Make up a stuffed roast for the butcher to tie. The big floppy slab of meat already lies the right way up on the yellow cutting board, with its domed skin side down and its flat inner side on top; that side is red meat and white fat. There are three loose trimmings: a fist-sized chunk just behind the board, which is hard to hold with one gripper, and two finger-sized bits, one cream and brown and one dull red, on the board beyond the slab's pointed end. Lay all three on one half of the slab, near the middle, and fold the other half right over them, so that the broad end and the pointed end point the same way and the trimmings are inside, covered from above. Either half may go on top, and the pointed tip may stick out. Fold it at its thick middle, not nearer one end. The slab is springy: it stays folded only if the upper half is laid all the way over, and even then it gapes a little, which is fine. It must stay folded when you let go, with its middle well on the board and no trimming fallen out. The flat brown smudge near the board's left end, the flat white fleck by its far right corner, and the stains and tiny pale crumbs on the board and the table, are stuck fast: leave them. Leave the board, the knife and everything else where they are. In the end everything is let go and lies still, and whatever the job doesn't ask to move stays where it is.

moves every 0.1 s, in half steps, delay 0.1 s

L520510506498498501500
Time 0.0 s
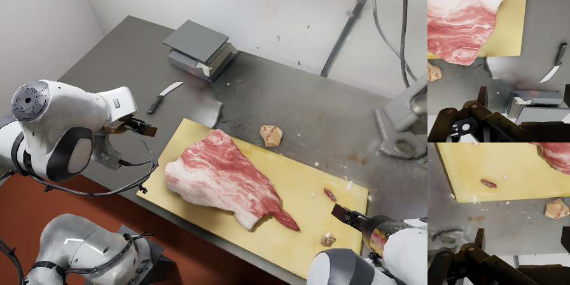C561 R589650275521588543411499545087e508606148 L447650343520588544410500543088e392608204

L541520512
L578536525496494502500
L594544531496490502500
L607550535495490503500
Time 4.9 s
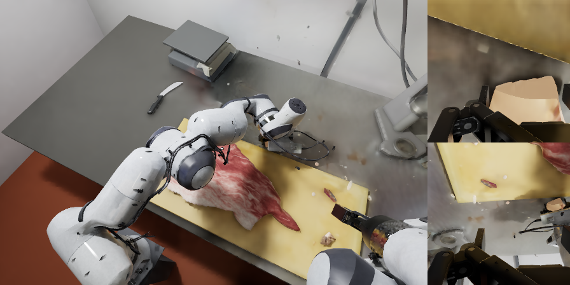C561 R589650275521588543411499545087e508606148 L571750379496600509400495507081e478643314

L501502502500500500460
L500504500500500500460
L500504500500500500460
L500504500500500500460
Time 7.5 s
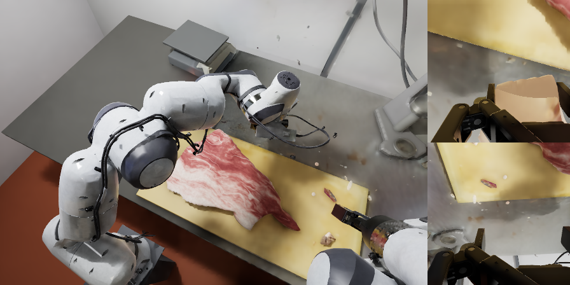C561 R589650275521588543411499545087e508606148 L550710371501599510401500513072e457603302

L385488444503510488490
L388490440503510488490
L382492443501510488490
L381492446501510488490
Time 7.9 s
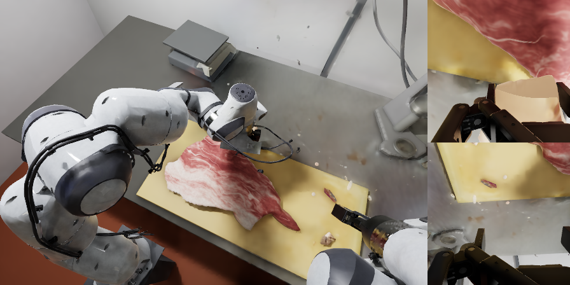C561 R589650275521588543411499545087e508606148 L525709360510599511402508520072e441588285

L386492446501512488490
L385494444503512488490
L402506451502510490490
L416520462502508490490
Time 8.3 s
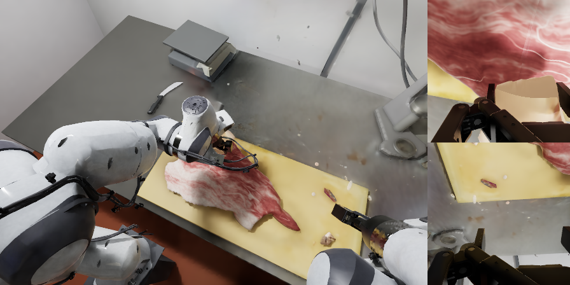C561 R589650275521588543411499545087e508606148 L501709349519598510405515529072e433581265

L438542472502508490490
L443554478503506492490
L456556481503506492490
L465554486501506493490
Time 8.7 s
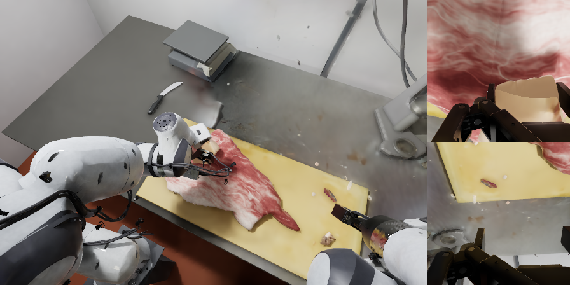C561 R589650275521588543411499545087e508606148 L487718343524597510408520534072e431580261

L481542493
L496530497
L508514503
L504512503
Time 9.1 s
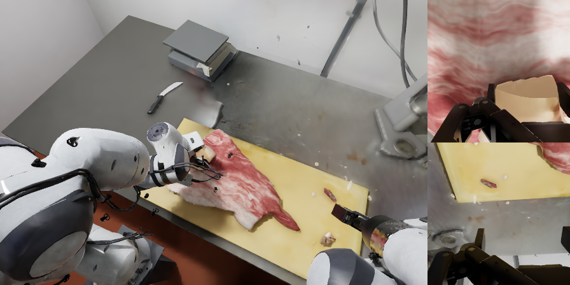C561 R589650275521588543411499545087e508606148 L484727341527596509409522536072e433581268

L501504502502500499517
L501500502502500499517
L501496502502500499517
L498498501502500499510
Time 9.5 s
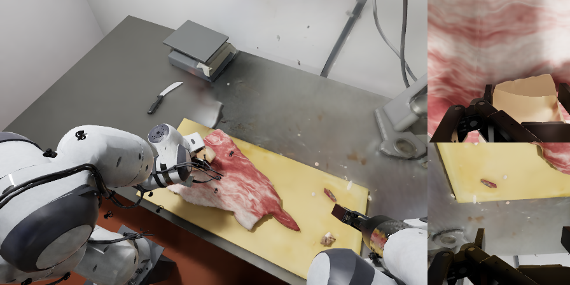C561 R589650275521588543411499545087e508606148 L484728341527596510409522536082e434581270

hold
hold
hold
hold
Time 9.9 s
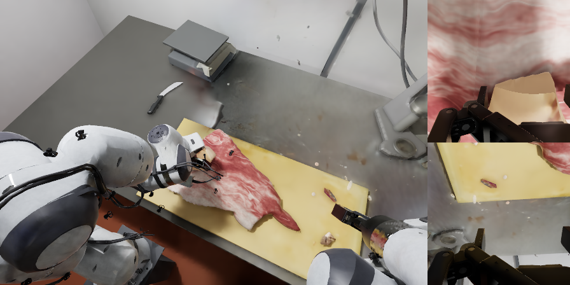C561 R589650275521588543411499545087e508606148 L484728341527596510409522536088e433581268

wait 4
L494476496
L488454493
L473424486
L464414484
L442414490497494504500
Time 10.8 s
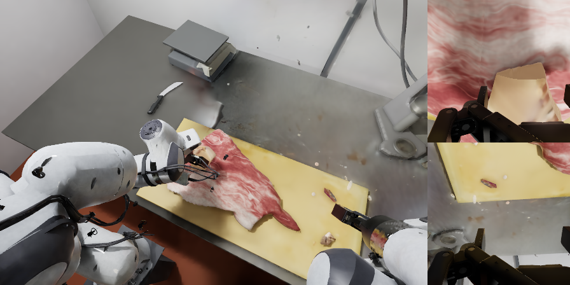C561 R589650275521588543411499545087e508606148 L481717340528595511409522536088e427580255

L423424497498488505500
L391438508502480508500
L375444513504476509500
L369448513502476510500
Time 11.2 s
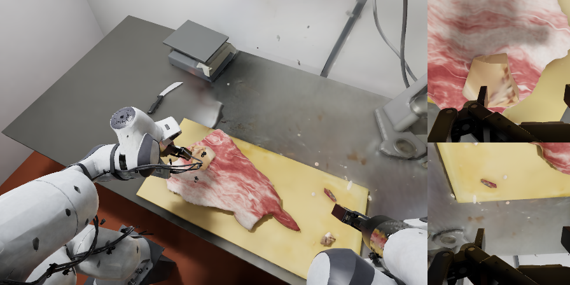C561 R589650275521588543411499545087e508606148 L463701341524596515405519526088e422585230

L375448513502476508500
L374448515502476510500
L370446515502476510500
R508522498497504504500 L371446512501476511500
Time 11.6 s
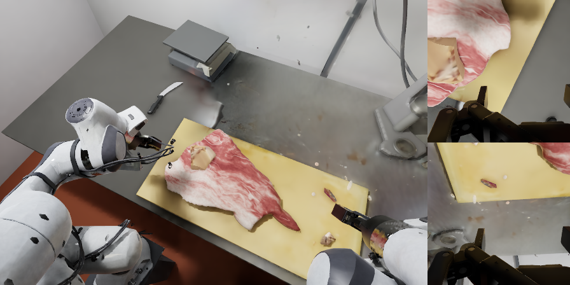C561 R589650275521588543411499545087e508605149 L436689344515596522401513508088e426591217

R515546499494508505500 L374446513500476509500
R530582499486514509500 L374448515502476508500
R538598500485518511500 L370446515502476508500
R544616499482522513500 L372448514502476508500e530484535
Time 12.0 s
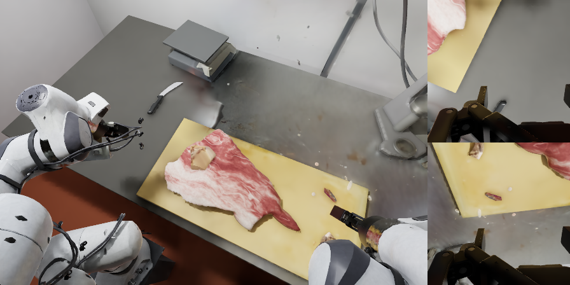C561 R593662274518592535415497552087e510600155 L409677347505596526401508490088e433592216

R545620501482524513500 L374448515500476509500e521480545
R545622501480522514500 L376450514500476509500
R545616501482520513500 L376448514502476508500
R546612498482522513500 L373448516502476508500
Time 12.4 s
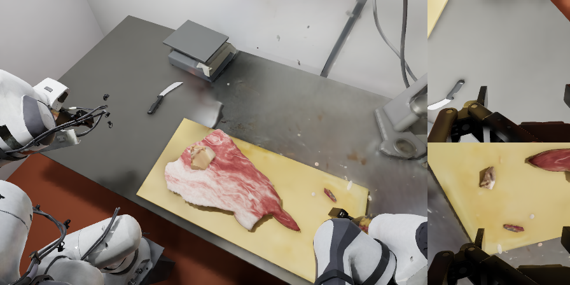C561 R602689273512598519425496566087e521586176 L383666351495596529404503472088e436588224

R544614499482522513500 L368446516502476510500
R541608503484520512500 L382452516500478509500
R539600504485518511500 L396458514499480507500
R529568502488512508500 L429472509500486504500
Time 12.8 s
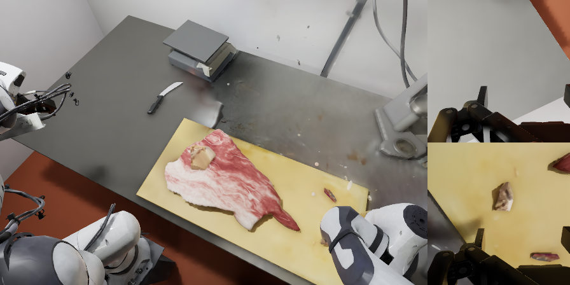C561 R610713272503600505437498578087e539580199 L357655354485594530410499457088e434584234

R519542502492508506500 L452482505499490503500
R507512501 L480494500
L491498500
hold
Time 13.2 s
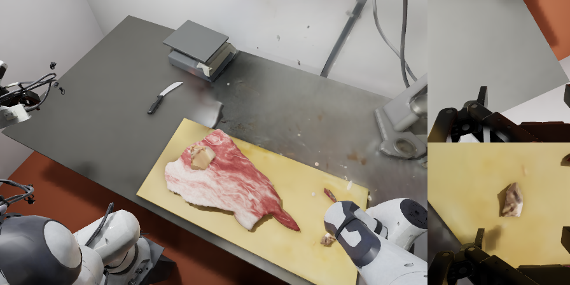C561 R613721273500600499442500581087e548581209 L349652355482594529413498452088e432582239

hold
hold
hold
hold
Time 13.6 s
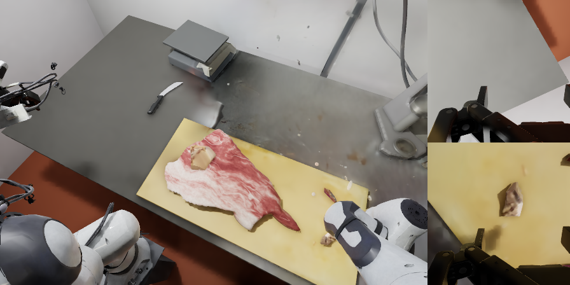C561 R613721273500600500442500581087e549581209 L349652355481594528413498451088e432582239

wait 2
R496520495500500500491
R494540492502502499491
R490566489502504499478
R489576490502506499485
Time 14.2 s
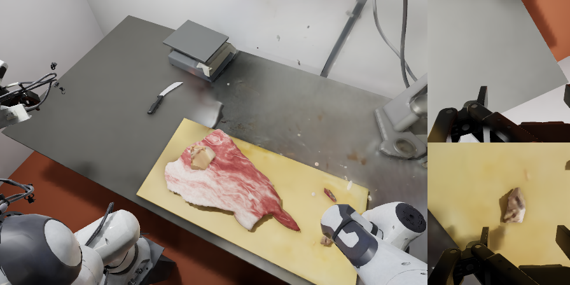C561 R612726271500600500442500582077e551581212 L349652355481594528413497451088e432582240

R494566496500504500488
R499554503
R501532506
R501520506
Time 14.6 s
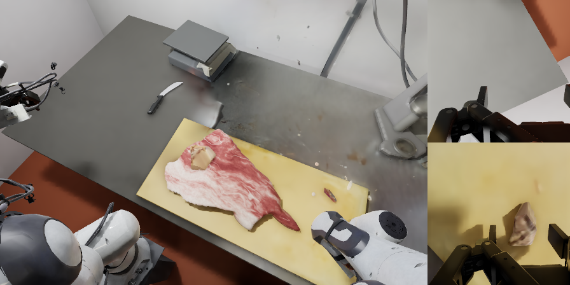C561 R611739269500600499444500583063e558584220 L349652355481594528413497451088e432582240

R500512504
R500514504
R500512504502500499460
R500506504502500499460
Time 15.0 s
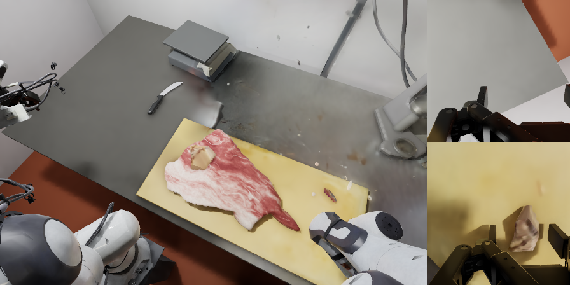C561 R611742269500600500444500583062e560586222 L349652355481594528413497451088e432582240

R499502503500500500460
R499502503500500500460
R499502503500500500460
R499502503500500500469
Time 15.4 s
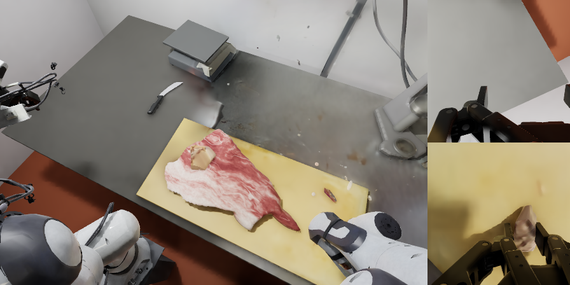C561 R611742270500600500444500583026e560586222 L349652355481594528413497451088e432582240

R501502502500500500479
R501500502500500500481
R501500502500500500481
R500502500500500500481
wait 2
R489480505
R480458509
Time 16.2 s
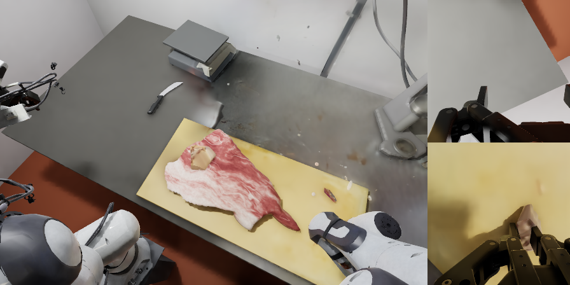C561 R611742270500600500444500583018e559585221 L349652355481594528413497451088e432582240

R462418514
R455398512
R432396521
R417404530
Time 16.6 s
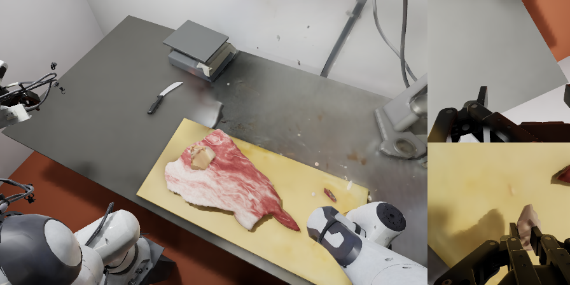C561 R603726274500600500444500583018e547581210 L349652355481594528413497451088e432582240

R399436539498494496490
R393460540498490492490
R387488542498490492490
R388492544498490492490
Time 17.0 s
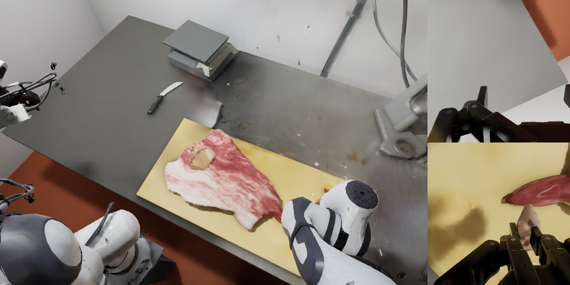C561 R581713283503600500439502579018e534580198 L349652355481594528413497451088e432582240

R389494546497492493490
R386494545497492493490
R387494547497490495490
R392494547499490494490
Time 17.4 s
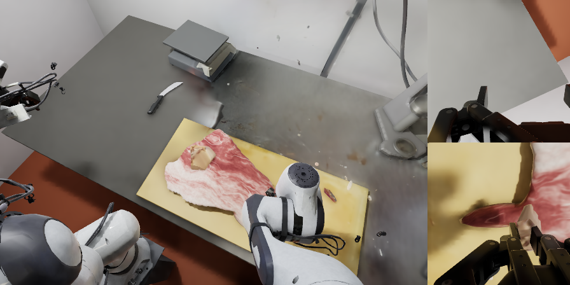C561 R556713293509600499433507574018e530580199 L349652355481594528413497451088e432582240

R390494548498492492490
R386494549498492490490
R387494551497490493490
R393494551497490493490
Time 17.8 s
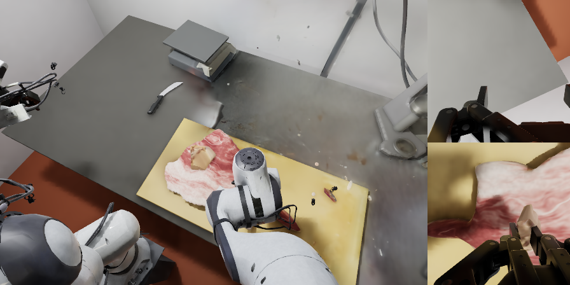C561 R530712304514599499428510569018e530580206 L349652355481594528413497451088e432582240

R395494550498492490490
R392494551498492490490
R392494551498490492490
R397494553498490492490
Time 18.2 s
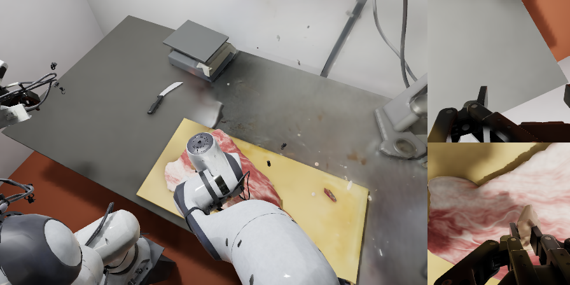C561 R505711314518598499424515563018e531583221 L349652355481594528413497451088e432582240

R396496551498490490490
R393496551498490490490
R422520546499492489490
R451544537499492489490
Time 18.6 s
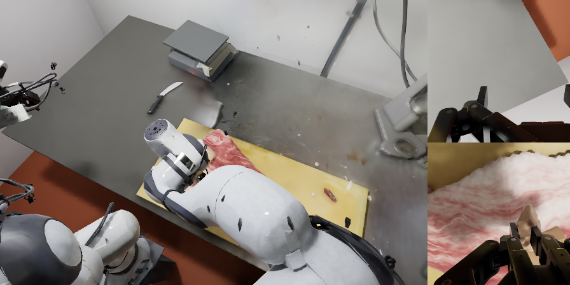C561 R482712324523597499420520556018e531591240 L349652355481594528413497451088e432582240

R494566520500492491490
R517568512501494493490
R525544506
R513524505
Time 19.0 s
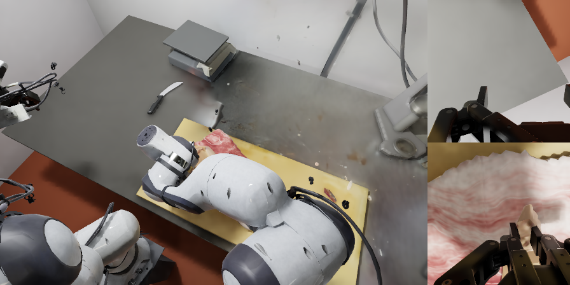C561 R479725327528596499418524552018e529598251 L349652355481594528413497451088e432582240

R509510505
R511514504
R510512502502500499522
R508502503502500499522
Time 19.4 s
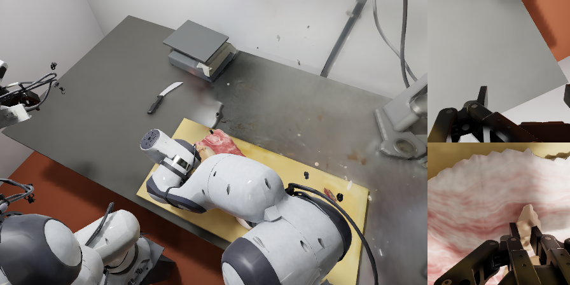C561 R480729327528596499418524552018e529600253 L349652355481594528413497451088e432582240

R506494504502500499522
R506494504501500497513
R505496502501500497505
R505496502
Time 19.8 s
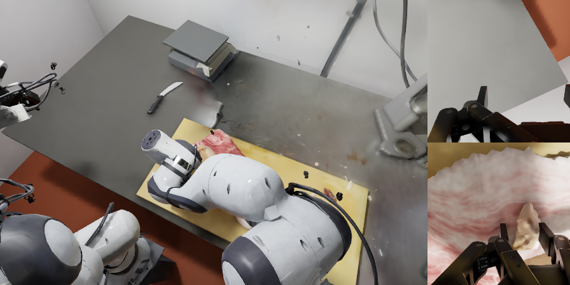C561 R481729327528596499418524552040e529600253 L349652355481594528413497451088e432582240

hold
hold
hold
hold
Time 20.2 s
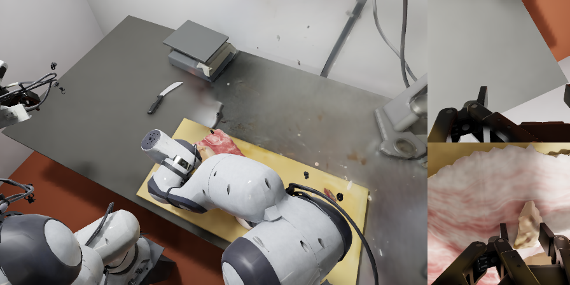C561 R481729327529596500418525552041e529599252 L349652355481594528413497451088e432582240

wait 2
R496474500
R491448500
R488414499
R489404496
R529414495495490504505
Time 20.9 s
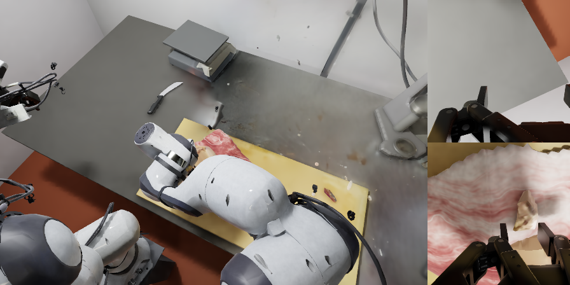C561 R480716328529596501418525552041e529595247 L349652355481594528413497451088e432582240

R565428492494482507505
R610466490495476509511
R622492486495472509507
R627508484495472509513
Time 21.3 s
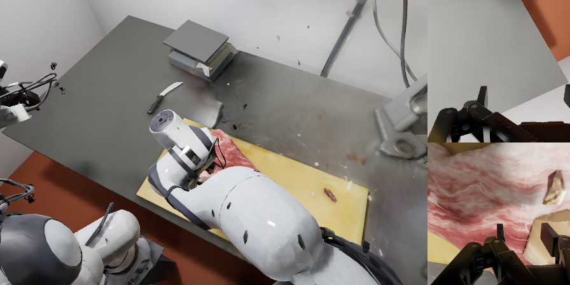C561 R496703327526597501411523539050e532587232 L349652355481594528413497451088e432582240

R628502490496472511507
R627498488495470509513
R626500487495470509507
R623500488495472509513
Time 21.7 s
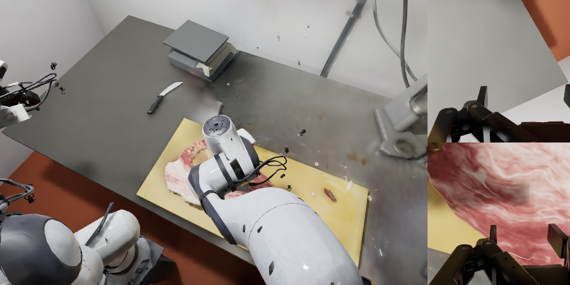C561 R524704324520598503403519517065e534582220 L349652355481594528413497451088e432582240

R619500490498474510507
R622502491497472508512
R625506489495470509507
R628512490495472509511
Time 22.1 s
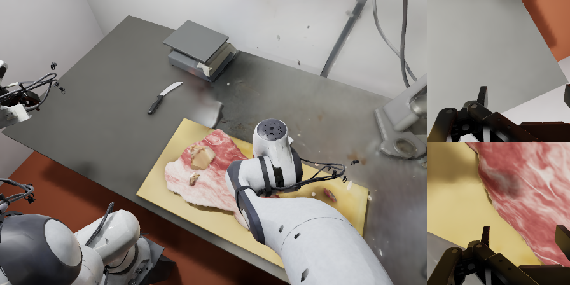C561 R551704322514599503401514496079e537581216 L349652355481594528413497451088e432582240

R625516494495472509505
R624524495497474508500
R624528496497478508500
R622534495497478508500
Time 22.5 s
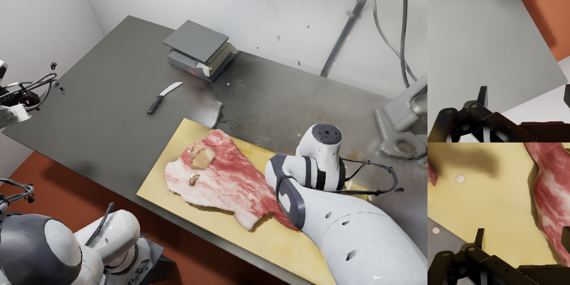C561 R579707319508600502403509476087e544582219 L349652355481594528413497451088e432582240

R616536498497478508500
R619536499499478507500
R624538495498478505500
R615538496496480506500
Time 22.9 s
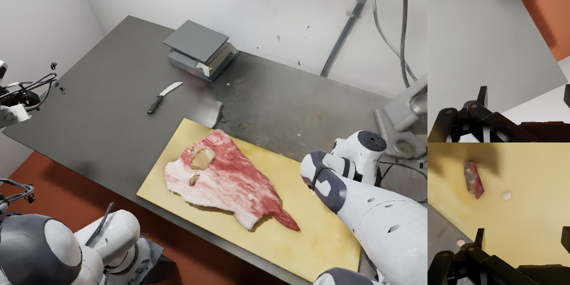C561 R606715317504600501408504461087e556586227 L349652355481594528413497451088e432582240

R606536499496480506500
R572522502498486505500
R547512500500492504500
R514504502
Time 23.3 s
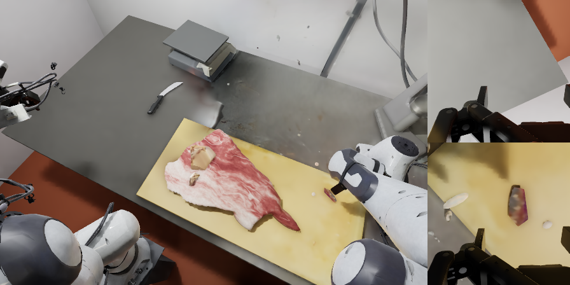C561 R626721316501600499413500450087e567592233 L349652355481594528413497451088e432582240

R504502503
hold
hold
hold
R496522497500498500490
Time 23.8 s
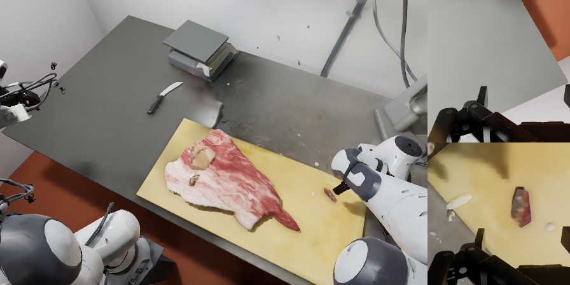C561 R627721316500600499414500449087e568593234 L349652355481594528413497451088e432582240

R493542494500496500490
R491566491502496499479
R492572488502494499487
R498562490502496499489
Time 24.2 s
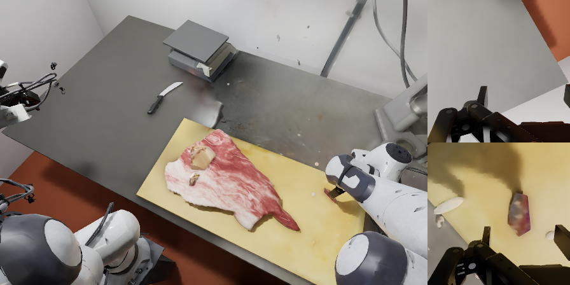C561 R625731314499600500416499446070e571596236 L349652355481594528413497451088e432582240

R503552496
R503530501
R503518501
R504510503
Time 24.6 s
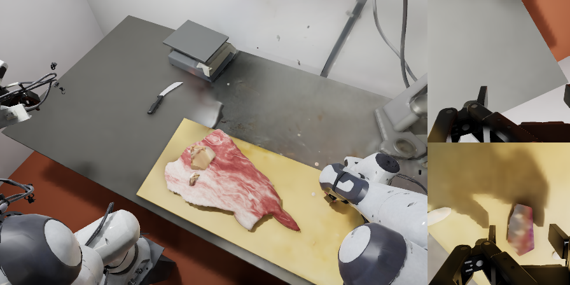C561 R624741313499600500416500446064e574599240 L349652355481594528413497451088e432582240

R503512501
R503510501499500498460
R503504501499500498460
R503498501499500498460
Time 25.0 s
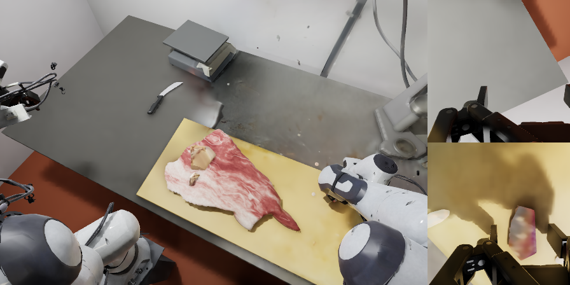C561 R624743314499600500416500445056e575600240 L349652355481594528413497451088e432582240

R502500499500500500460
R502500499500500500460
R502500499500500500469
R500500500500500500478
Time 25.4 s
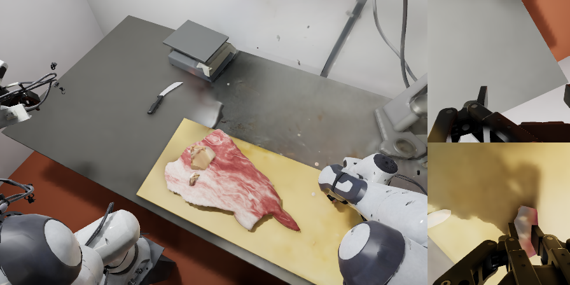C561 R625743314500600500416500446021e575600241 L349652355481594528413497451088e432582240

R500500500500500500480
R500500500500500500480
R489480501500500500480
R478458504
R455418504
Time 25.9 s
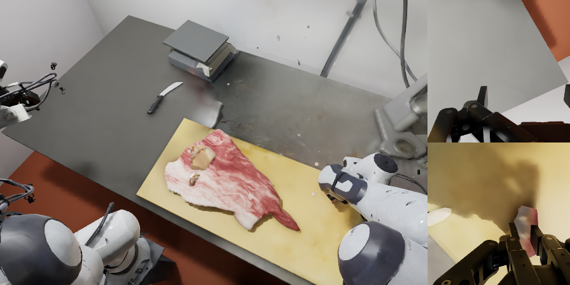C561 R624741314500600500416500445020e573599239 L349652355481594528413497451088e432582240

R442398503
R422396504
R408408506500502500490
R390440510501514497490
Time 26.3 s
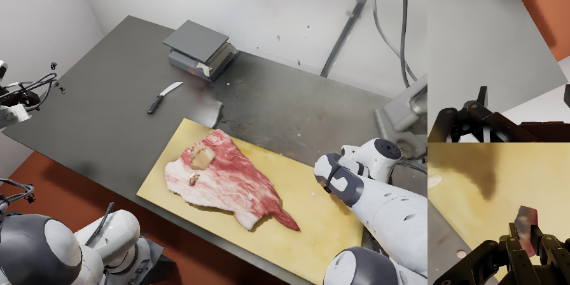C561 R610720316500600500416500445020e561589230 L349652355481594528413497451088e432582240

R383462509502526495490
R375486511504526494490
R373494512506526493490
R371498512504526494490
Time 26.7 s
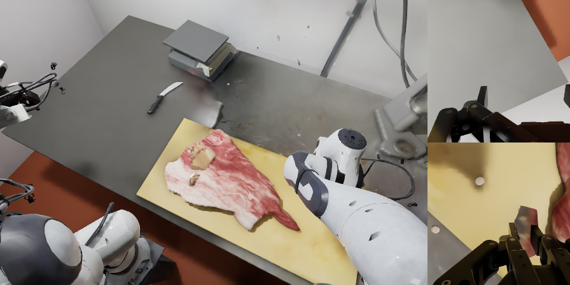C561 R585712319503600502408504460020e548584223 L349652355481594528413497451088e432582240

R371498512503526492490
R376496514503524492490
R379498511503524492490
R379496511504526494490
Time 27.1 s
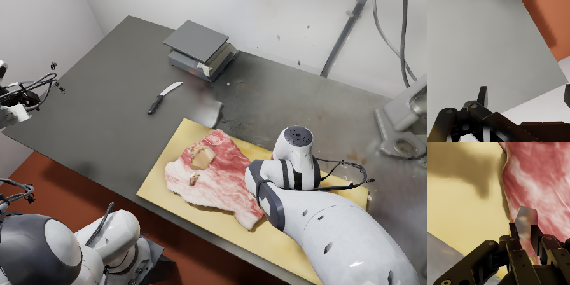C561 R556712322508600503403509479020e541582221 L349652355481594528413497451088e432582240

R375496513504526494490
R372496514503526492490
R373498516503526492490
R375498517504524494490
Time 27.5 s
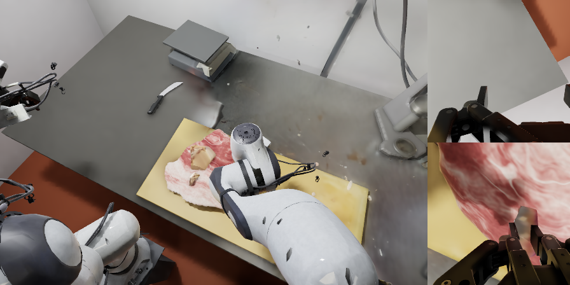C561 R529711324514599504401514498020e536583223 L349652355481594528413497451088e432582240

R382496516504524494490
R379496515503526492490
R372498519503526492490
R370498520502526495490
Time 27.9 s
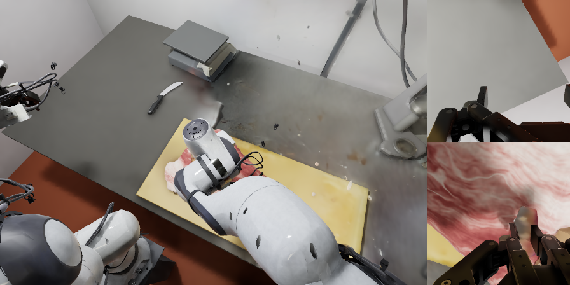C561 R502710327519598503403518517020e533586231 L349652355481594528413497451088e432582240

R373498518502526495490
R381500519503526492490
R382506518505526491490
R423534514503522492490
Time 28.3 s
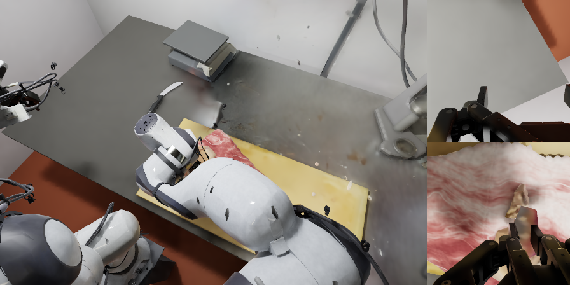C561 R474710330523597501409521536020e527594244 L349652355481594528413497451088e432582240

R461560512502520495490
R500576509503518496490
R510574506504514498490
R510552502504508498490
